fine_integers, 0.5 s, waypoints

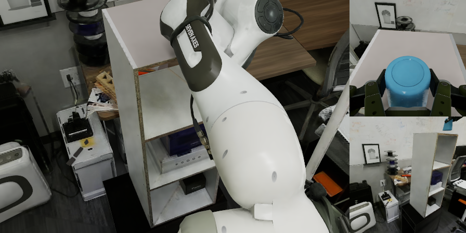R 624 -145 384, 84 15 -53, 17 -99 0, 63. Camera -146 148 942, 62 -22 -75, -33 -94 0
62383,-14498,38416,-26630,-2262,-14834,6342

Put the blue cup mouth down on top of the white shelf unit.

66793,-14097,37174,-26464,-2140,-15219,2315
